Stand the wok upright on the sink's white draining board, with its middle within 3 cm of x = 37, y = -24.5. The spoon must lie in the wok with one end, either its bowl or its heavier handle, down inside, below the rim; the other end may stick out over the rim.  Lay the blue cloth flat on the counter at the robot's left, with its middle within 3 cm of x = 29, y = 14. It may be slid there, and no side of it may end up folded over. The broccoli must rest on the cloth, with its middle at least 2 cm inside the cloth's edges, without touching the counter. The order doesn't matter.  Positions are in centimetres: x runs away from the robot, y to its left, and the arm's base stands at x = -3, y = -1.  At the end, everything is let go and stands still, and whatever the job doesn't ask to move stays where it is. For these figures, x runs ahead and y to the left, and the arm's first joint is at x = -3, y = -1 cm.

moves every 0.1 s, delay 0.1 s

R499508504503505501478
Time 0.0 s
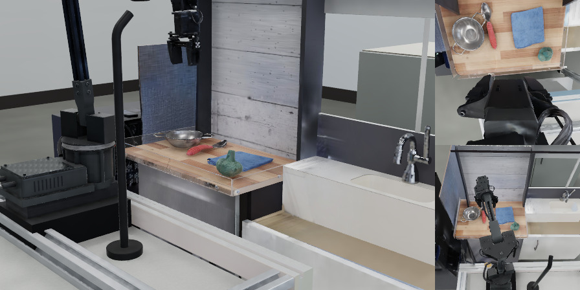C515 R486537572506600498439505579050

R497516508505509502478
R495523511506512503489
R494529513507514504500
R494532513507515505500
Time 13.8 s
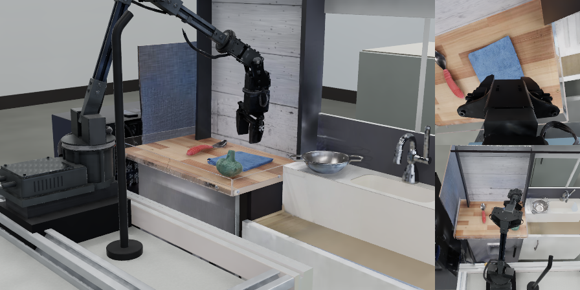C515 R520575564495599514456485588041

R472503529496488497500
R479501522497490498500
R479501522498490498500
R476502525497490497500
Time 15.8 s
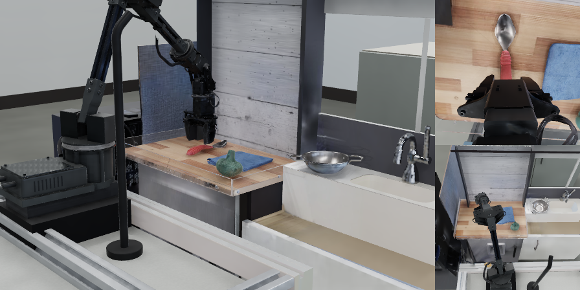C515 R493585590499600500425500566041

R500499502
hold
R500499502
R500499502
hold
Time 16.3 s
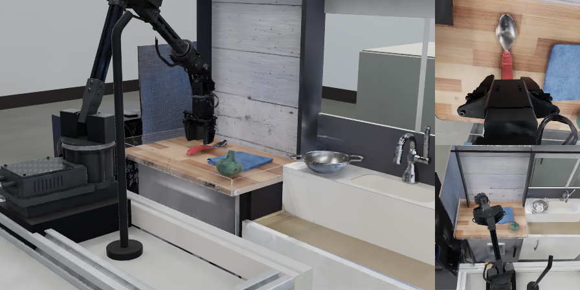C515 R493584591500600500425500566041

hold
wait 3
R500506501
R501512502
R501516501
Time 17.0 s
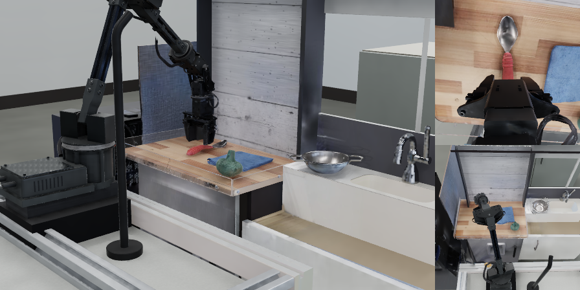C515 R494586591501600500425500566041

R500517500
R500509500499500500460
R500504499499500500460
R500500500500500500474
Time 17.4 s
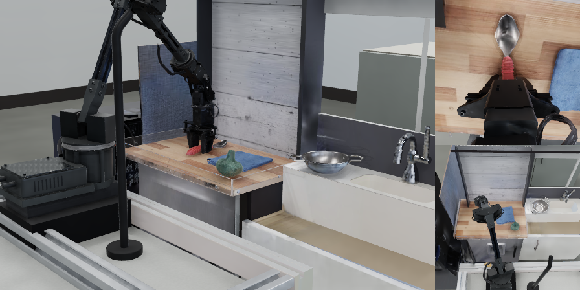C515 R494591591501600499425501566022

R500500500500500500479
R500500500500499500479
R500500500500500500479
R501492499
R502485497
R504476495
R506467494
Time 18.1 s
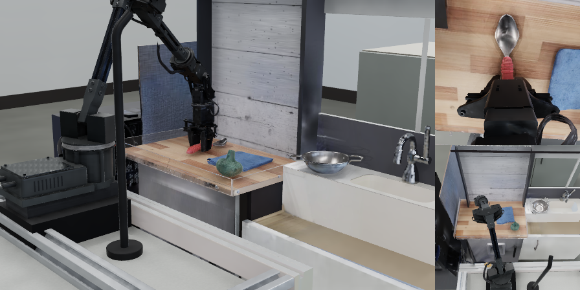C515 R494588591501600500425501566022

R507470494
R506475495
R505485495
R504492497
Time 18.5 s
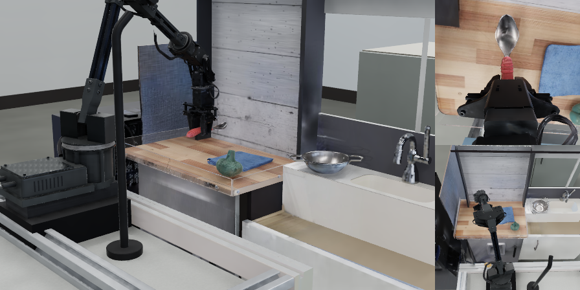C515 R494579591501600500424501565022

R503497497
R502497497
R502497497
R502497497
R502498498
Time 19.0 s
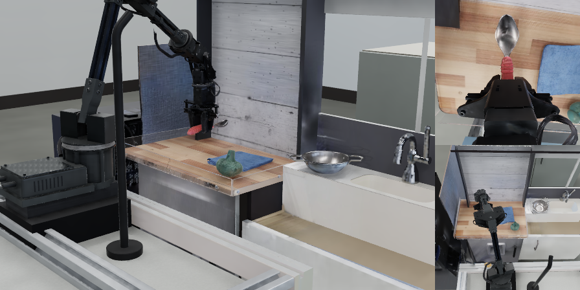C515 R495578590501600500424501565022

hold
hold
hold
hold
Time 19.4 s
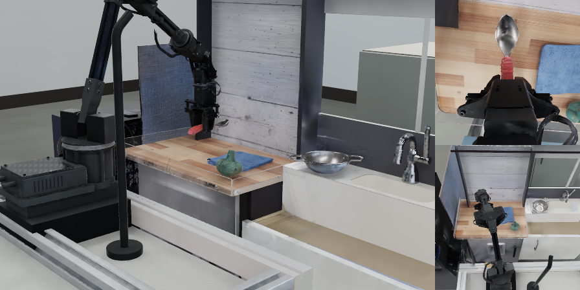C515 R495578590501600500424501565022

R503499491500503500490
R507497482501506499490
R512494472502510497490
R513495465502513497490
R514495468502513497490
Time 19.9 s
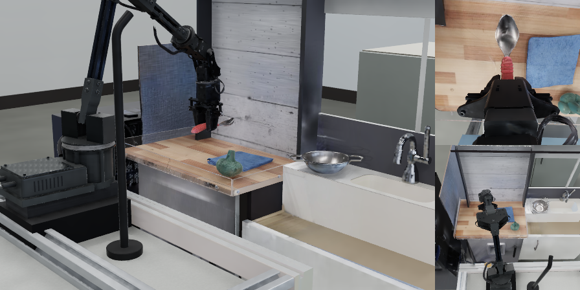C515 R499575581504600501431502572022

R515494469502514497490
R516494468503515497490
R515495471503513497490
R517495471503515497490
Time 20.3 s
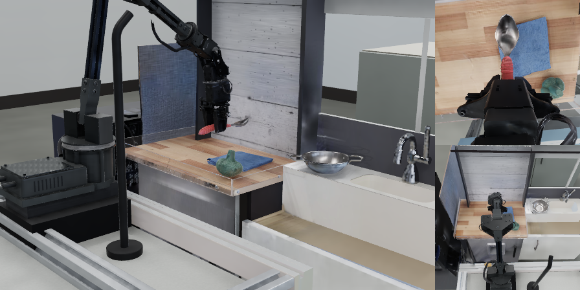C515 R504573569507600503444502583022

R519496469503516496490
R516497474502513497490
R518497475502514497490
R521497473502517497490
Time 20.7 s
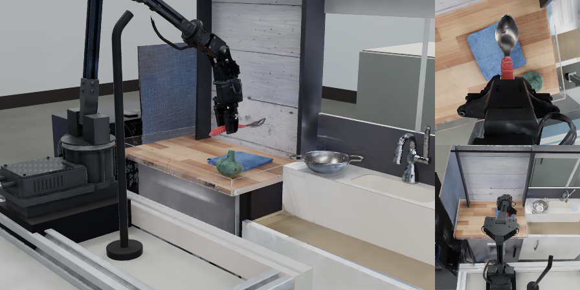C515 R510571560512599504457501590022

R515499479502513498490
R518499480501511497490
R524498478501512497490
R524498478501512497490
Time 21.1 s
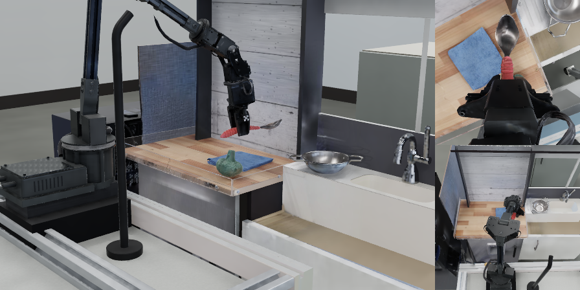C515 R517570552515599503472501596022

R528500480500513497490
R532501482500514497490
R531502484500513497490
R533503487500513498490
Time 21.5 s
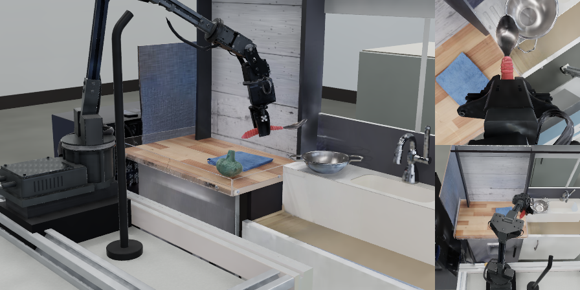C515 R528568545520598501489502599022

R535504491500514498490
R534505491500513498490
R533506492500512499490
R534506493500513498490
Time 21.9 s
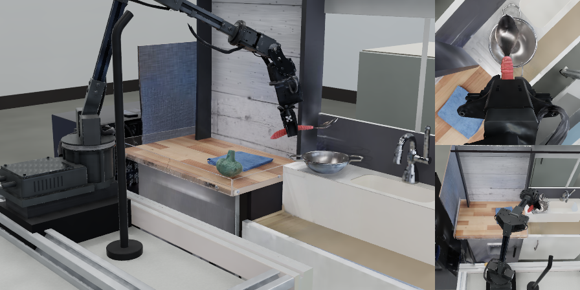C515 R543567541526597498506501600022

R533507493500513498490
R530512493500512499490
R527515494500512499490
R520515495499509500490
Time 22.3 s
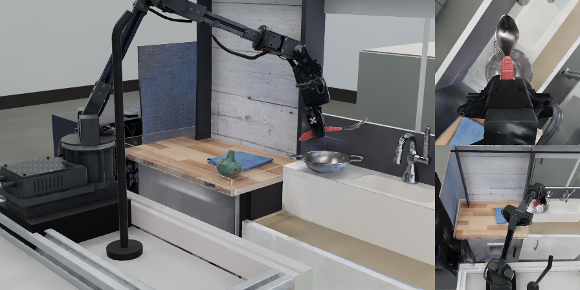C515 R557569539530595493525499597022

R511517498499504500490
R505519499
R503518499
R503514499
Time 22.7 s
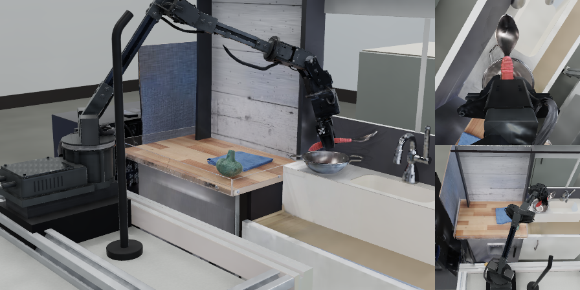C515 R560574538528596490528502596022

R502511500
R502510500
R502511500
R501511501
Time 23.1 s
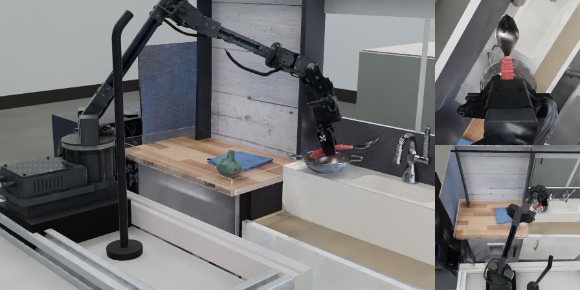C515 R560577538528596490528501596022

R500512500
R500510500
R499507500501501501514
R500505500501501500513
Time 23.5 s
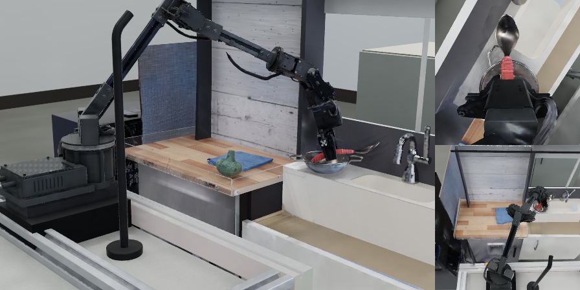C515 R561579538528595490528501596023

R500505500500501500510
R500504500
R499505500
R499504501
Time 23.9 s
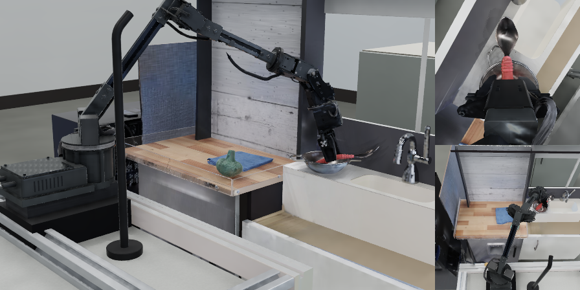C515 R561579538529595490529501596033

R501501500
hold
hold
hold
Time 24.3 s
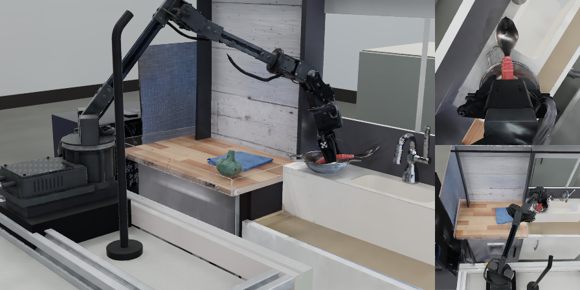C515 R561580538529595490529501596033

hold
R499489500
R499478501
R491474503501496501516
R482473506501491502516
R473481509501487503509
R465493512501484505500
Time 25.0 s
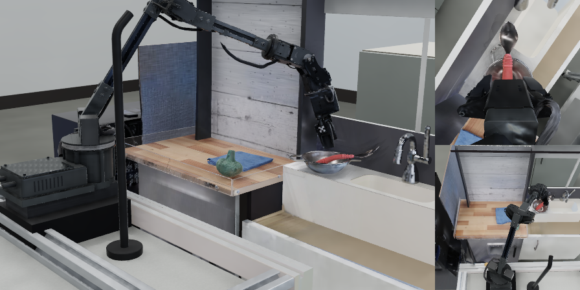C515 R558571538529595492522501598048

R476497510501489504500
R476497512501488503500
R469499515501483504500
R476498512501488503500
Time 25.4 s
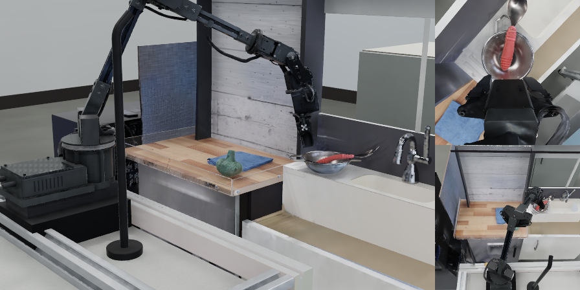C515 R544572541520598497501503600049

R478498516501488502500
R471502520501483503500
R478501517501488503500
R480501520501487503500
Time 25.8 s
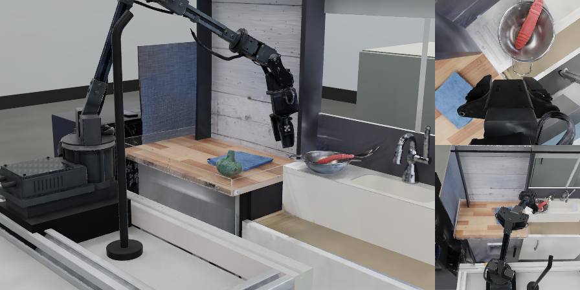C515 R536573546517599500485502599049

R475504524500483504500
R480503518500488503500
R482503522499487503500
R479506527499483504500
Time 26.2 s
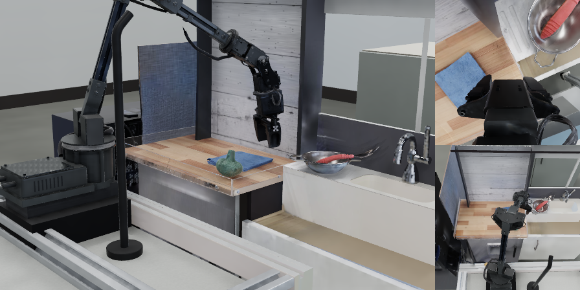C515 R530575551513599502470502595049

R482506522499487503500
R482508524499487504500
R481510527498485505500
R484508524499488504500
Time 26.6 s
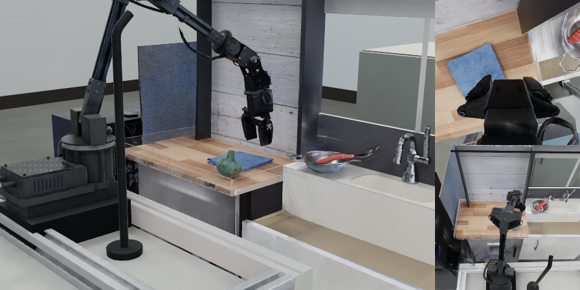C515 R523578561509600502451503587049

R485508522499488504500
R487508518498488504500
R488507517499489504500
R489505515499491503500
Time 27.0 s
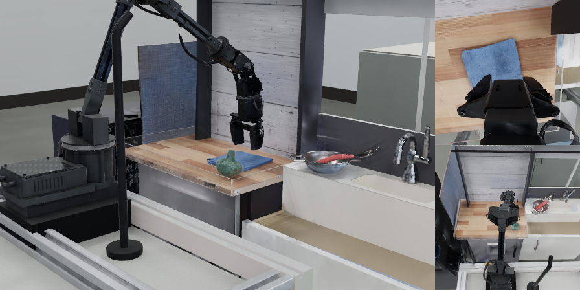C515 R519581567505600501439502579049

R492503511499494502500
R494503509500496502500
R494505506500497502500
R495506506500497501500
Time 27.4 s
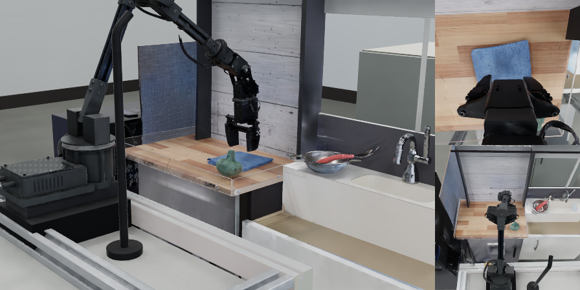C515 R517583569503600500436502576049

R495506507500497501500
R494506507500497501500
R495505506
R496502505
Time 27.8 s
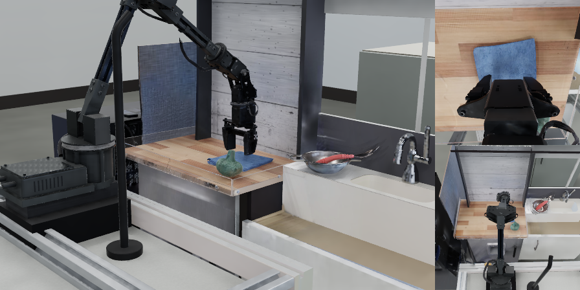C515 R516585570501600499434502575049

R497501503
R498500503
R498500503
R498500503
R498500503
R498500502
hold
